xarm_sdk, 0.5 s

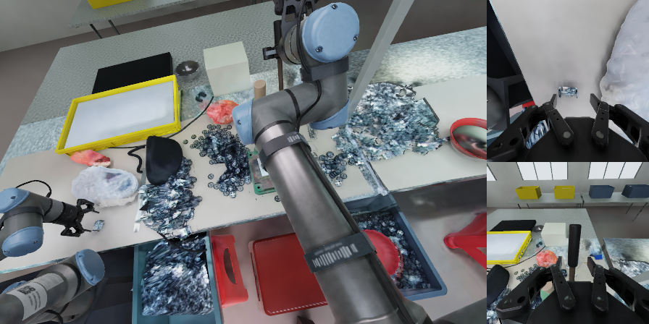R 823 -145 470, 75 33 -57, 40 -92 0, 57. L 258 552 51, 0 0 -100, 99 16 0, 72. Camera 265 -210 822, 44 21 -87, 24 -96 -12
right.set_servo_cartesian([823.3, -145.0, 469.6, -179.6, -55.1, 23.1])
right.set_gripper_position(552)
left.set_servo_cartesian([258.1, 552.3, 50.7, 179.9, 0.0, 99.1])
left.set_gripper_position(699)

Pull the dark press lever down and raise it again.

right.set_servo_cartesian([840.1, -134.3, 460.2, -179.5, -55.2, 23.2])
right.set_gripper_position(95)
left.set_servo_cartesian([258.1, 552.2, 50.6, 179.8, 0.1, 99.1])
left.set_gripper_position(698)
